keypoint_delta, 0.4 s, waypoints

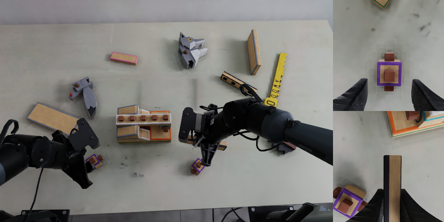R 104 644 223, -27 96 7, 19 -1 98, 15. L -203 651 166, 20 97 16, 59 1 -81, 50. Camera 717, 2 90 44, 100 -2 0

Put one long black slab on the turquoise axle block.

R458502504506501502493501472 L500500500503500496497500504
